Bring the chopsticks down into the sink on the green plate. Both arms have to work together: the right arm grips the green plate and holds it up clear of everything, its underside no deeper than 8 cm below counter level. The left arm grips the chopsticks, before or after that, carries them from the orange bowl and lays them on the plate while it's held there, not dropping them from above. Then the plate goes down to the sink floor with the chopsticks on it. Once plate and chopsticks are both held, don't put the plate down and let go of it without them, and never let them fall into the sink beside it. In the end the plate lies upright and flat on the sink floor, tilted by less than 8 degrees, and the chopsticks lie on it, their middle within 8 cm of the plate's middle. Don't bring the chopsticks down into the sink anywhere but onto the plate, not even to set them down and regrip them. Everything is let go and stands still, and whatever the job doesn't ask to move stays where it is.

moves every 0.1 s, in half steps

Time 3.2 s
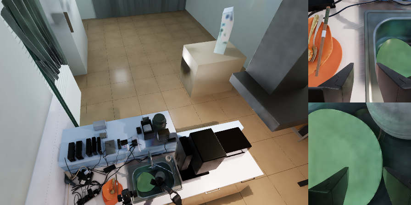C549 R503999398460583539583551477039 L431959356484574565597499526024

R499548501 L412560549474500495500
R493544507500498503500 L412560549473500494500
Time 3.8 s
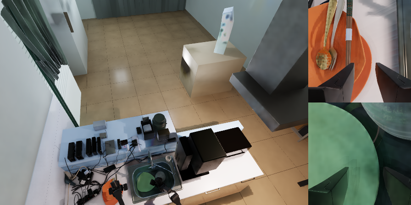C549 R501999400458582539582553478039 L405977370488590542596500526024

R495514506 L452532526486500498500
R493512507 L468522517490500499500
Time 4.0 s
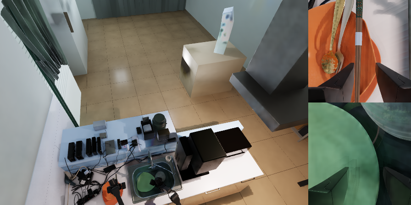C549 R501999401458582539582553478039 L400980373488592538596501527024

R497508503 L485510508
L494502503
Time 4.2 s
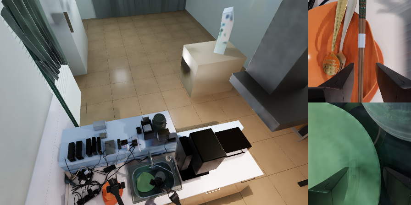C549 R500999401458582539582552478039 L399981373489592536596501527024

hold
hold
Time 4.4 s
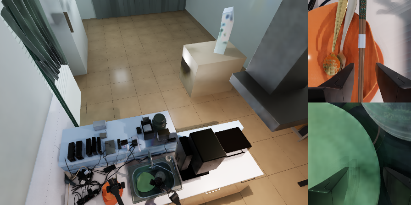C549 R500999401458582539582552478039 L399981373489592537596501527024

hold
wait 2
R499500499500500500461
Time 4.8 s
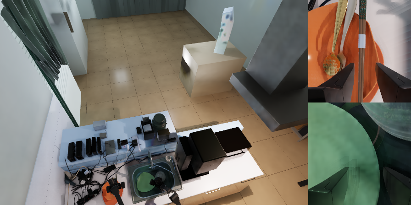C549 R500999401458582539582552478032 L399981373489592537596501527024

R499500499500500500461
R500500500500500500475
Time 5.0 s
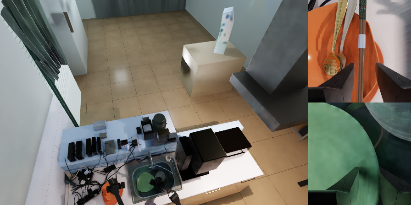C549 R500999402457581539581554478016 L399981373489592537596501527024

R501504499500500500484
R501504499500500500485
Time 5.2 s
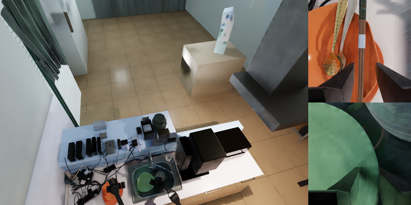C549 R500999402457581540581554478016 L399981373489592537596501527024

R501504499499500499485
R501504499
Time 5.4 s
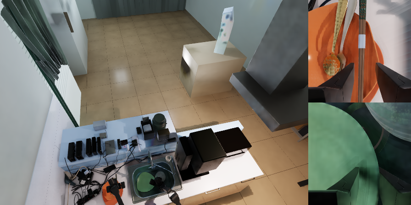C549 R500999402457581539581554478016 L399981373489592537596501527024

hold
R500490500503500506490
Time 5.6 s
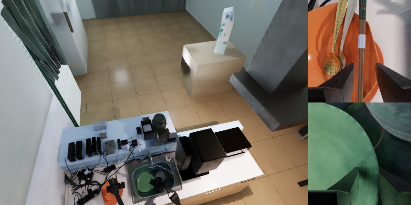C549 R500999402457581540581554478016 L399981373489592537596501527024

R499478501505500510490
R499468501505500515490 L500506500
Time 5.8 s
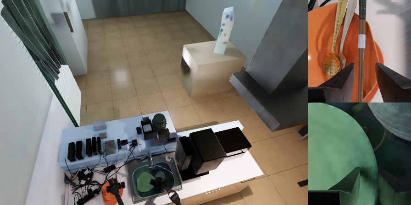C549 R500999402454579541579557479013 L399981373489592537596501527024

R499460501505500518486 L499512501
R499446499507500528488 L496522504499502499500
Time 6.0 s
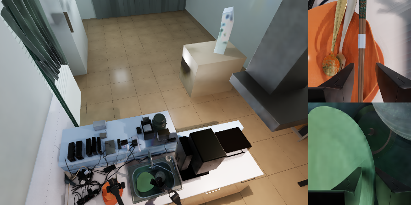C549 R499999401449575542575563480009 L399982374489592536596501526024

R499432499510500534490 L495528506497504497500
R503424494511498535492 L495536509496504499500
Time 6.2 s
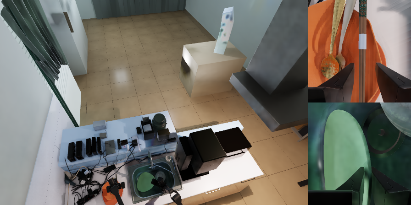C549 R500999401441567545567572482004 L398986374490593535597501525024

R504420493513498536500 L493540510497502497500
R502420491514500535500 L495538512
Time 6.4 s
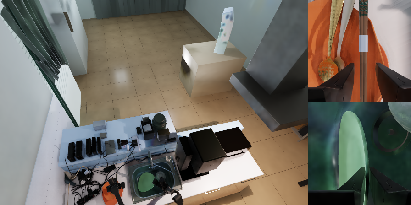C549 R501999400434559547559579485003 L398989375491593535597500524024

R497416494516500536500 L496534510
R497414497519502536500 L498524509
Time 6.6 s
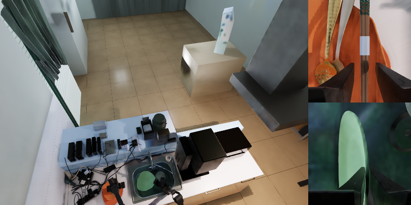C549 R500999399428548550549586489003 L397992376491593534597500524024

R498420496517500535497 L497518506
R500438497514500526497 L499516504
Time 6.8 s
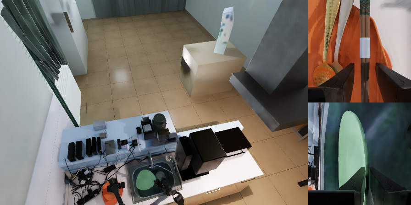C549 R500999399424537553539592493003 L397994377491593535597500524024

R499452499511500518497 L499514504
R499470501506500511497 L500508503
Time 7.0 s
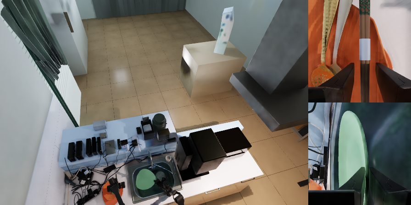C549 R500999399422532554535594496003 L397995377491593535597500524024

R497484503
R497490503
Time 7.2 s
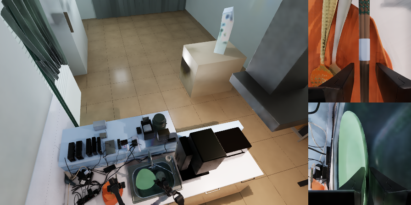C549 R500999399422531554534594496003 L397996377491593534597500524024

R497490503
R499490501
R499490501
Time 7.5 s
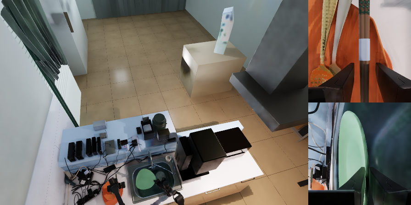C549 R500999399422530554534594496003 L397996377491593534597500524024

R499492501
R497494500
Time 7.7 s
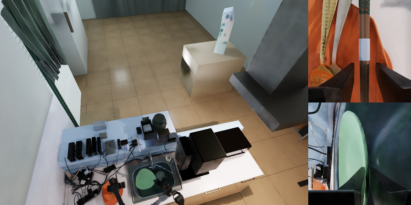C549 R500999399421530554533594496003 L397996377491593534597500524024

hold
hold
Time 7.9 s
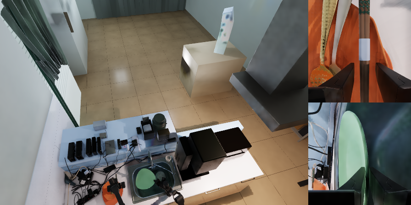C549 R500999399421530554533594496003 L397996377491593534597500524024

hold
hold
L500498500500500500476
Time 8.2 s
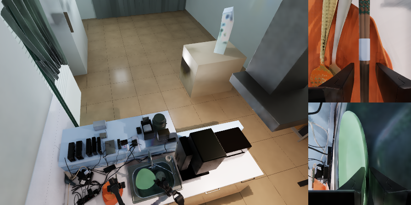C549 R500999399421530554533594496003 L397996377491593534597500524017

L499500501500500500476
L499500501500500500489
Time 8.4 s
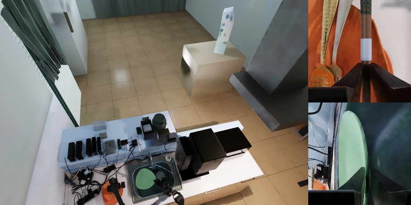C549 R500999399421530554533594496003 L397995377491593535597500524007

L500500500500500500493
L500500500500500500493
L500502500499502501493
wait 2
L500490500
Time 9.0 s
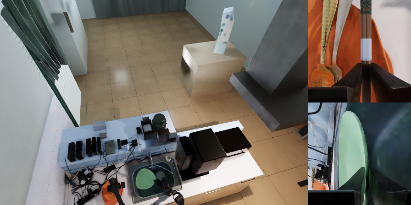C549 R500999399421530554533594496003 L397995377491594534597500524007

L500480500503500500493
L510458501509496502493
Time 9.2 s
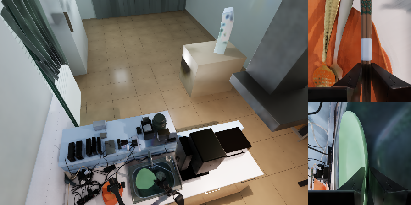C549 R500999399421530554533594496003 L397993377491593535597500524007

L521444503510494504493
L561452510510486501493
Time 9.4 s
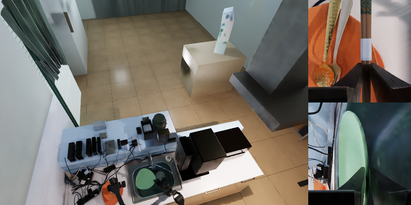C549 R500999399421530554533594496003 L401987378489592539596500527007

L594468516508478497493
L613488519507472493493
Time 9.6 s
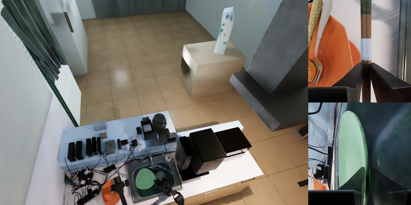C549 R500999399421530554533594496003 L411985380487591540594498535007

L615496519507470490493
L614502518505470488493
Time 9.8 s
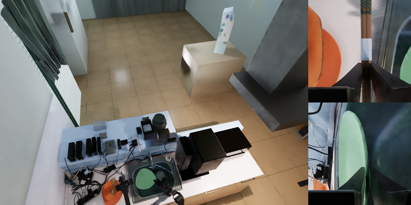C549 R500999399421530554533594496003 L423985381486591540589494545007

L615506519504472490493
L617508517504472490493
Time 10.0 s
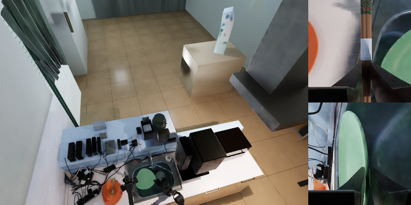C549 R500999399421530554533594496003 L435985383485591540584491553007

L617508517504470490493
L614508518504470490493
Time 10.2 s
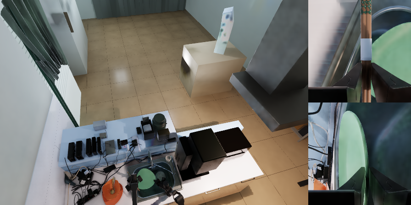C549 R500999399421530554533594496003 L447986385484591539578487561007

L614510518502472489493
L615510519502472489493
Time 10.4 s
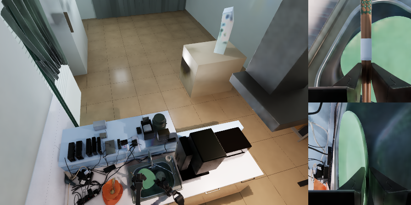C549 R500999399421530554533594496003 L458987387484591538571484569007

L615508519504472490493
L603508515502474491493
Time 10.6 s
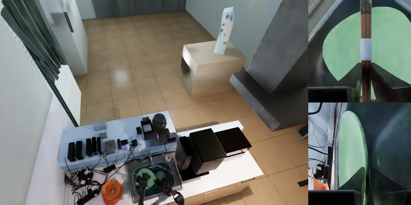C549 R500999399421530554533594496003 L470988388483591537563481575007

L593508514502476491493
L563504511503482494493
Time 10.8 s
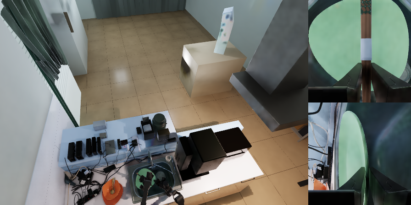C549 R500999399421530554533594496003 L478989390483591537556479580007

L543502507501488496493
L519500503
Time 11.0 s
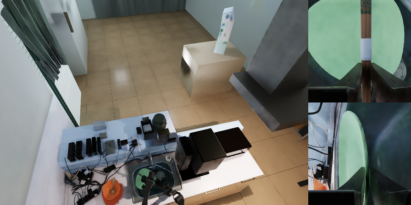C549 R500999399421530554533594496003 L482989390483592536554478581007

L507500501
L499500501
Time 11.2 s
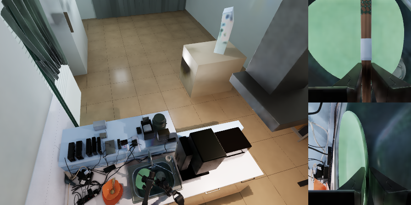C549 R500999399421530554533594496003 L482989390483592536553478582007

hold
hold
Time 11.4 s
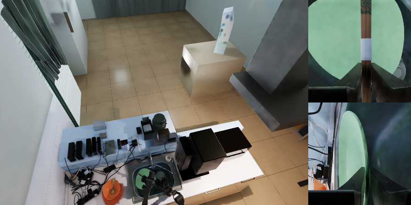C549 R500999399421530554533594496003 L482990390482592536553478582007

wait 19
L497512500501504501493
L493524499
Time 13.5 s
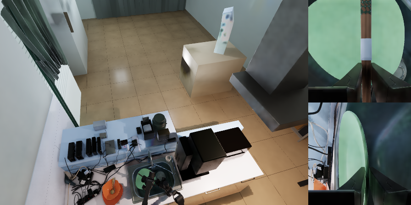C549 R500999399421530554533594496003 L482991390482591537554478581007

L489550503499508501493
L488566510501508501493
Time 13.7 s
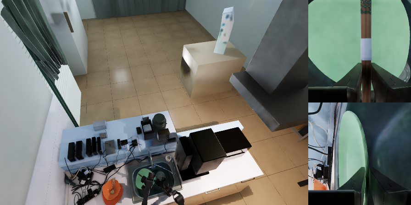C549 R500999399421530554533594496003 L480996391483591537556478580007

L494578519501506501493
L500582524
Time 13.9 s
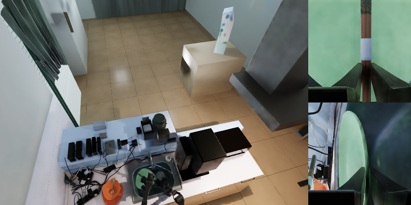C549 R500999399421530554533594496003 L480999393483591538558478578007

L507574525
L511570524500498497493
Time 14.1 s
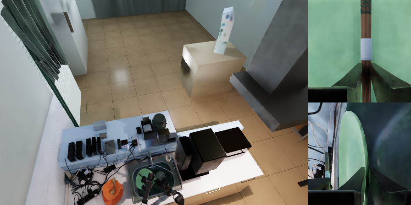C549 R500999399421530554533594496003 L480999395483591538558478578007

L509550514
L503534506
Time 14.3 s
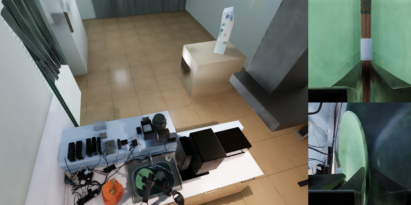C549 R500999399421530554533594496003 L481999396484591538557477579007

L499522501
L500518500
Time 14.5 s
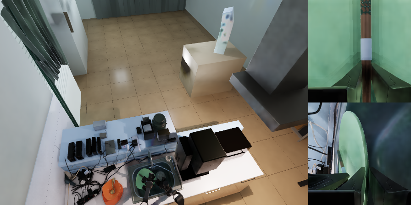C549 R500999399421530554533594496003 L481999396484591538557477579007

L500510500
L501506499
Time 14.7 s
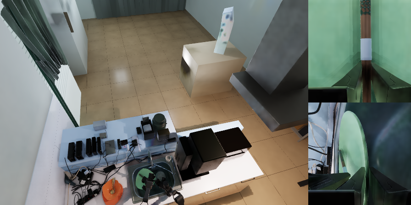C549 R500999399421530554533594496003 L481999396484591539557477579007

L501504499
L499504499
L499504499
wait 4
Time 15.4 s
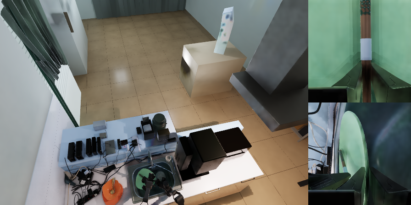C549 R500999399421530554533594496003 L481999396484591538557477579007

L501502499499500501540
L500502500499500501540
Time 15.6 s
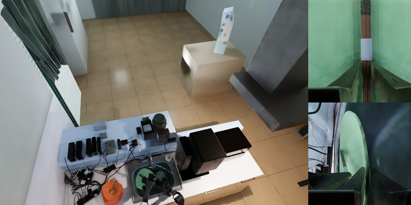C549 R500999399421530554533594496003 L481999396484591538557478579024

L499500501500500500540
L501496501501500499521
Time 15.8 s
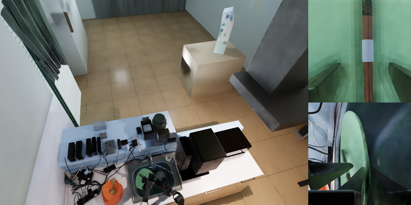C549 R500999399421530554533594497003 L481999396484591538557478579054

hold
hold
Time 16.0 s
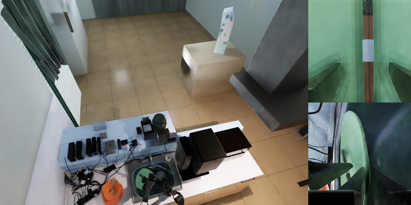C549 R500999399421530554533594497003 L481999396484591538557478579054

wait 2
L500488500
L501478499
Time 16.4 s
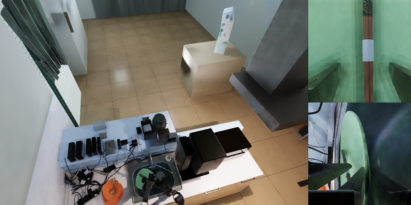C549 R500999399421530554533594497003 L481999396484591538557478579054

L501456493
L501440487
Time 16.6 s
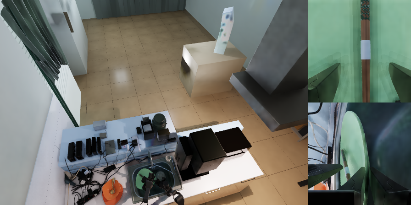C549 R500999399421530554533594497003 L481999395484591538557478579054

L493418478
L487406469
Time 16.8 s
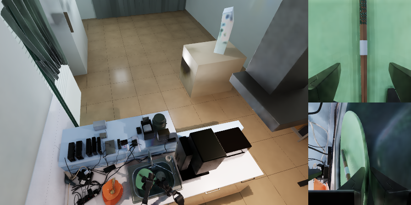C549 R500999399421530554533594497003 L481999393484591538557478579054

L486412468
L486424471
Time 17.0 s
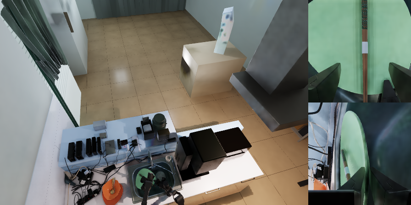C549 R500999399421530554533594497003 L479996390484591538557477579054

L488448481
L491464486
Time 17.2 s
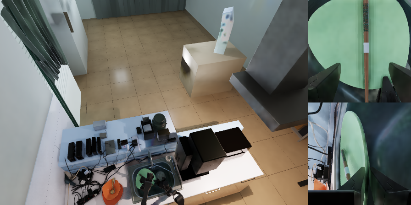C549 R500999399421530554533594497003 L478991388484591538557477579054

L498484493
L500496497
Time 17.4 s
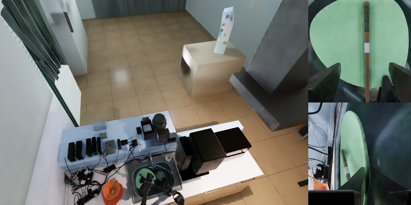C549 R500999399421530554533594497003 L478990387484591538557477579054

hold
hold
R500508500498500496497
